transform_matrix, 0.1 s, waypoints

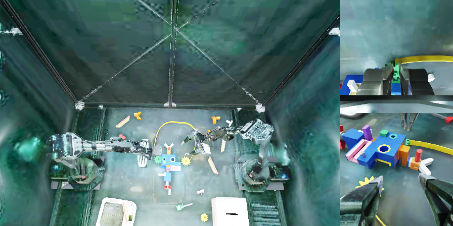R 125 -91 64, -35 87 -35, 93 38 1, 49. L 81 106 49, -1 -43 -90, 100 -4 1, 6. Camera -226 20 1231, 44 -2 -90, 1 -100 2
right matrix: -0.136 0.927 -0.350 0.125 0.317 0.376 0.871 -0.091 0.938 0.008 -0.345 0.064; gripper: 0.049
left matrix: 0.039 0.999 -0.011 0.081 0.903 -0.040 -0.429 0.106 -0.429 0.007 -0.903 0.049; gripper: 0.006

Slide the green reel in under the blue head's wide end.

right matrix: -0.135 0.927 -0.350 0.124 0.317 0.375 0.871 -0.091 0.939 0.007 -0.345 0.064; gripper: 0.050
left matrix: 0.029 1.000 -0.010 0.081 0.915 -0.031 -0.403 0.108 -0.403 0.002 -0.915 0.038; gripper: 0.007
